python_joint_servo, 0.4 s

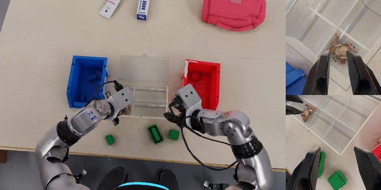R joints -56 -56 22 -9 105 76 -17, 282 -62 99, 30 60 -74, 65 -70 -30, 44. L joints -51 45 -27 -23 -43 87 -11, 293 97 43, 40 -32 -86, -77 -63 -12, 21. Camera 112 6 767, 30 4 -95, 13 -99 0
right.servo_j([-0.974, -0.976, 0.387, -0.164, 1.836, 1.330, -0.299])
right.gripper.move(0.044)
left.servo_j([-0.888, 0.781, -0.474, -0.406, -0.742, 1.516, -0.189])
left.gripper.move(0.021)

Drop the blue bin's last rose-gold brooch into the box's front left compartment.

right.gripper.move(0.045)
left.servo_j([-0.919, 0.913, -0.438, -0.450, -0.795, 1.503, -0.293])
